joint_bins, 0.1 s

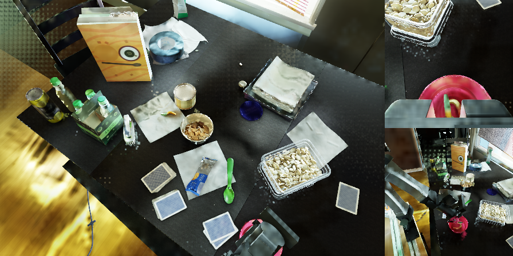R joints -27 78 27 1 3 3, 257 -136 47, 56 -33 -76, -51 -86 0, 6. Camera 148 1 805, 46 17 -87, 31 -95 -1

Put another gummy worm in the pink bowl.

128 128 128 128 128 128 11
